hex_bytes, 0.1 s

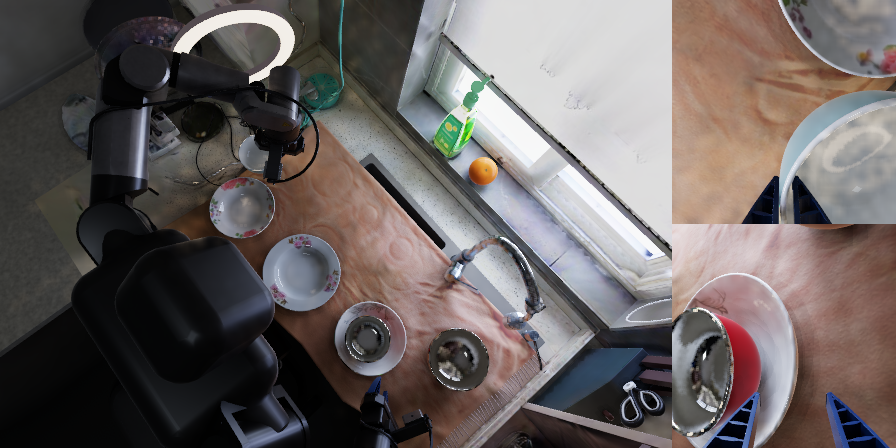R 110 1059 -81, 20 74 64, 38 54 -75, 40. L -152 1025 510, -15 99 2, -98 -15 10, 7. Camera 1129, 0 96 29, 100 0 0

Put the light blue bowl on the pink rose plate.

8008008008008008009B284A8127EF800800800FFF
